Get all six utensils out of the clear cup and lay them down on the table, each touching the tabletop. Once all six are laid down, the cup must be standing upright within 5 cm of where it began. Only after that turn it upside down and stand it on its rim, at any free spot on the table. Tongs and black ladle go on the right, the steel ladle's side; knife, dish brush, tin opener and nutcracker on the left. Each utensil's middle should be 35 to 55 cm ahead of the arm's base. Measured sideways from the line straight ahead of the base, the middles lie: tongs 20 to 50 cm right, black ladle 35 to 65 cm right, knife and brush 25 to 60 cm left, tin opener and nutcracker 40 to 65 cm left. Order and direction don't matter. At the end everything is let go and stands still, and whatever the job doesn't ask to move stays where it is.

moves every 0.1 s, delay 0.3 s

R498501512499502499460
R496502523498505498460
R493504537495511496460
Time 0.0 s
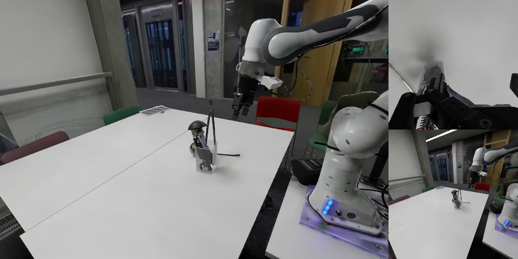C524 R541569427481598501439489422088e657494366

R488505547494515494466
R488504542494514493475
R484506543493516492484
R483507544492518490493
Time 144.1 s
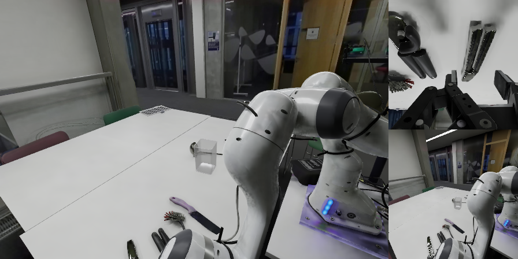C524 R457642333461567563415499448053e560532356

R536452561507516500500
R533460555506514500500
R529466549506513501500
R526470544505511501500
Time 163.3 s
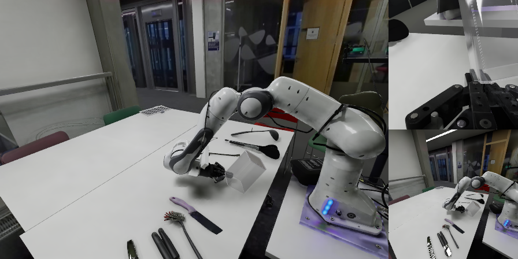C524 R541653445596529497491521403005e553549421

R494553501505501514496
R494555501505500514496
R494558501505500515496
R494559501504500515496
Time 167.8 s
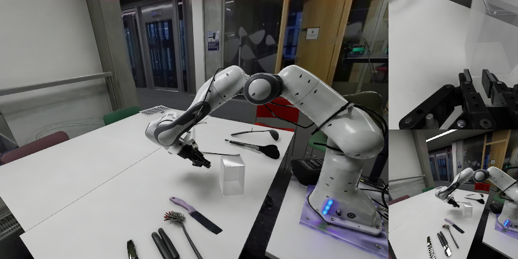C524 R512636446579561499498500400021e557536419

hold
hold
hold
hold
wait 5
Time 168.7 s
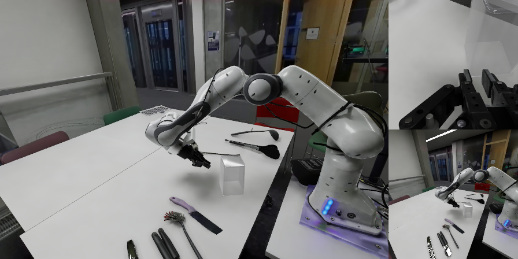C524 R512636446579561499498500400021e556536419

done
